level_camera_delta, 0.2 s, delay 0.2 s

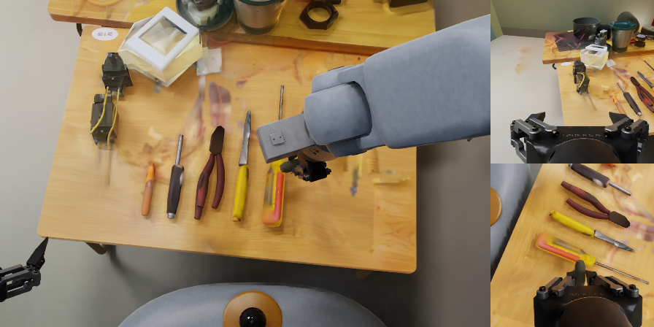R 77 913 325, -12 99 12, -31 -16 94, 17. L -322 826 201, 19 57 80, 97 3 -25, 102. Camera 979, 0 94 34, 100 0 0

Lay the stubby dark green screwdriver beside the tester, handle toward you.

R382501480513449505483
